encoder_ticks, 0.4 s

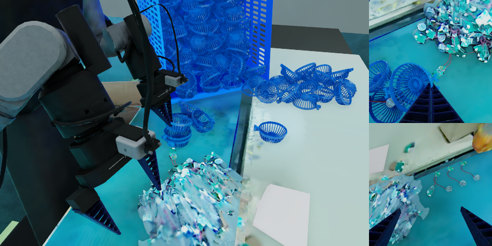R joints -17 -41 2 -138 -29 109 -37, 366 -297 198, 52 -13 -85, -35 -94 -7, 103. L joints -5 24 -31 -136 8 91 70, 307 105 97, 48 -19 -86, -39 -92 -1, 3. Camera 523 -622 599, -19 81 -55, 97 23 0
1854,1587,2076,482,1714,3284,1630,103,1987,2321,1700,501,2138,3083,2845,3

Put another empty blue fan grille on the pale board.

1854,1587,2076,482,1714,3284,1630,103,1950,2310,1718,482,2154,3133,2843,0
